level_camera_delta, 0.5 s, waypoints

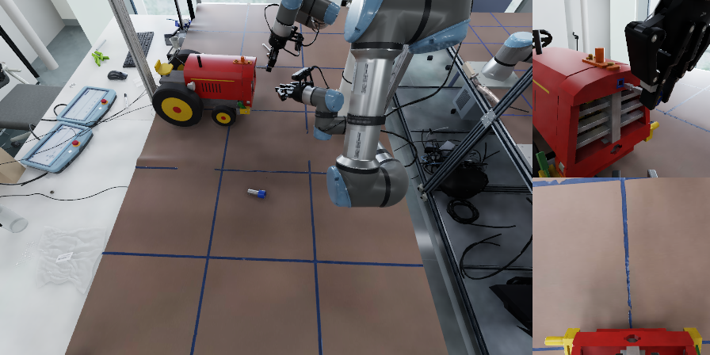R 11 745 1115, -26 96 2, -9 0 -100, 27. L 58 783 1015, -64 34 69, 73 0 68, 26. Camera 1009, 0 83 56, 100 0 0

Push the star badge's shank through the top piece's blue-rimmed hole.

R497499499500500499473 L500500500500500500501
